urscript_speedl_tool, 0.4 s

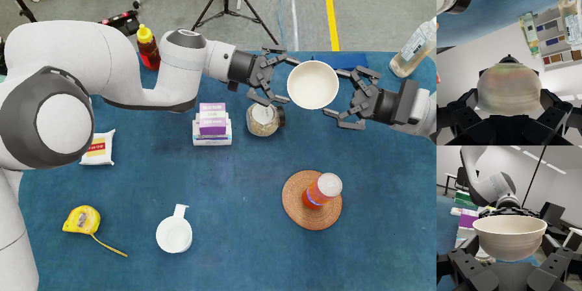R 266 648 402, -94 3 34, 31 -32 90, 85. L 184 653 431, 95 2 -32, 31 -31 90, 85. Camera 831, 0 93 38, 100 0 0

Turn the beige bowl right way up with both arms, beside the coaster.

speedl(in_tool([-0.001, -0.009, -0.018, 0.05, -0.16, 0.14]), a=5) # right
rq_move(0) # right
speedl(in_tool([0.000, -0.010, 0.016, -0.03, 0.23, -0.14]), a=5) # left
rq_move(1) # left
